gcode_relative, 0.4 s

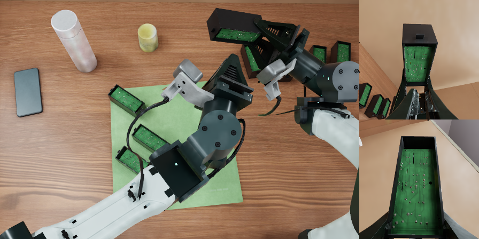R 424 -106 333, 50 82 28, 6 -35 94, 40. L 341 -52 356, 96 -27 -2, -7 -31 95, 4. Camera 45 49 863, 35 -1 -94, -2 -100 1

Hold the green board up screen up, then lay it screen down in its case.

T1 G91 G1 X1.3 Y6.4 Z11.0 A-0.2 B0.4 C0.2 S29.2
T2 G91 G1 X10.1 Y0.0 Z3.2 A0.0 B-0.2 C0.2 S2.7
